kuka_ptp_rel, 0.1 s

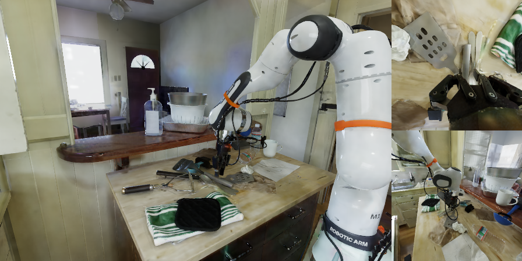R joints -2 13 -10 -134 21 142 -34, 495 -80 45, -2 19 -98, -8 98 19, 37. Camera 16 638 488, 64 -72 -26, -74 -67 3

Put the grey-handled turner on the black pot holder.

PTP_REL {A1 -0.01, A2 0.37, A3 0.13, A4 -0.02, A5 0.29, A6 0.38, A7 -0.20}
GRIP(36.9)
